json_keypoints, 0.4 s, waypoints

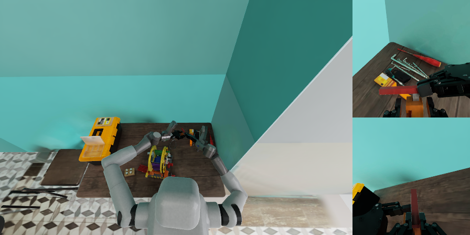R 565 -75 238, 75 60 -27, 30 -68 -67, 12. L 566 -43 229, 40 -80 -45, -87 -48 9, 39. Camera -48 -1 1192, 64 1 -77, 0 -100 -1
{"right": {"points": [475.7, -147.2, 271.0, 560.7, -64.0, 248.7, 570.2, -85.6, 227.2]}, "left": {"points": [518.7, 53.5, 282.3, 540.3, -57.0, 231.5, 592.2, -28.6, 226.3]}}

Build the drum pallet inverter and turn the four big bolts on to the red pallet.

{"right": {"points": [475.7, -146.7, 270.9, 562.9, -68.1, 244.0, 568.7, -81.7, 230.6]}, "left": {"points": [509.9, 70.8, 291.4, 531.4, -40.0, 240.6, 583.9, -11.1, 235.5]}}
